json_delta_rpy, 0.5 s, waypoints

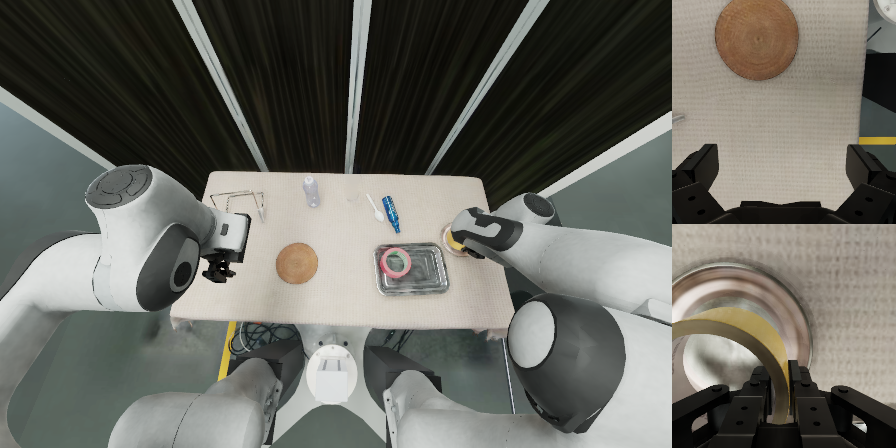R 476 -444 61, 0 0 -100, -100 -3 0, 10. L 333 260 306, 1 0 -100, -100 -1 -1, 85. Camera 205 2 864, 38 3 -93, 7 -100 0

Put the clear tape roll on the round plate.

{"right": {"position": {"x": 5.4, "y": -5.3, "z": -19.6}, "rotation": {"roll": -0.2, "pitch": -0.2, "yaw": -0.3}, "grip": 0.00}}
